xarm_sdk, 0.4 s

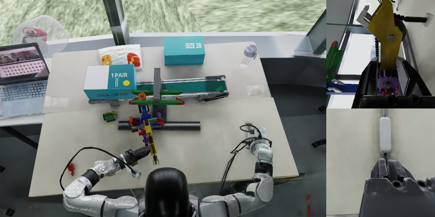R 290 -388 19, 47 -9 -88, -17 -99 1, 4. L 248 76 121, 45 -89 -3, -6 0 -100, 24. Camera -30 8 1063, 45 0 -90, -3 -100 -2
right.set_servo_cartesian([289.6, -387.9, 18.9, 179.5, -28.4, -9.5])
right.set_gripper_position(46)
left.set_servo_cartesian([247.8, 76.3, 121.1, -91.8, -3.0, -153.0])
left.set_gripper_position(244)

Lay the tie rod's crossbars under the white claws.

right.set_servo_cartesian([289.7, -386.4, 18.7, 179.9, -28.4, -9.5])
right.set_gripper_position(0)
left.set_servo_cartesian([248.9, 50.6, 118.9, -90.9, -2.2, -148.7])
left.set_gripper_position(0)
